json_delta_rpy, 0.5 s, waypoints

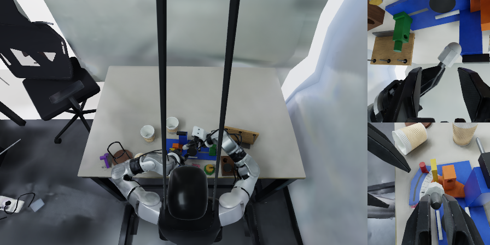R 303 0 153, 3 80 -60, 99 -12 -10, 10. L 261 30 162, 63 -42 -65, 50 86 -7, 38. Camera -117 3 1061, 51 3 -86, 3 -100 -2

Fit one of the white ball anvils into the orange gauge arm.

{"right": {"position": {"x": 0.0, "y": 0.0, "z": -0.1}, "rotation": {"roll": 0.0, "pitch": 0.1, "yaw": -0.1}, "grip": 0.00}, "left": {"position": {"x": 12.0, "y": 3.1, "z": -7.5}, "rotation": {"roll": 30.3, "pitch": -15.1, "yaw": -20.4}}}
